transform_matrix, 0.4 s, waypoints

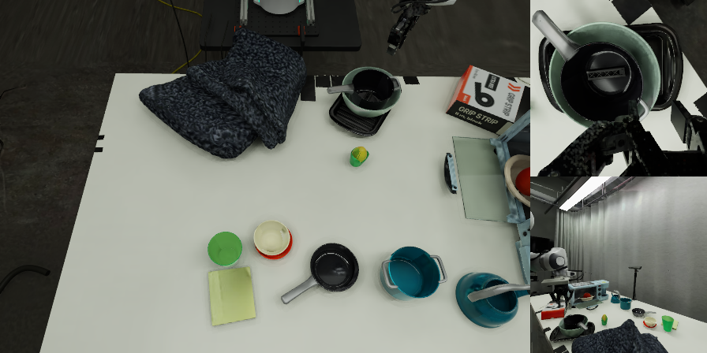R 423 296 187, 7 -6 -100, -78 61 -9, 36. Camera 1143 -62 840, -45 1 -89, 0 100 1
matrix: -0.617 -0.783 0.072 0.423 -0.787 0.614 -0.061 0.296 0.003 -0.094 -0.996 0.187; gripper: 0.036

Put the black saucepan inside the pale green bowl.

matrix: -0.617 -0.784 0.071 0.420 -0.787 0.614 -0.059 0.298 0.003 -0.093 -0.996 0.213; gripper: 0.088
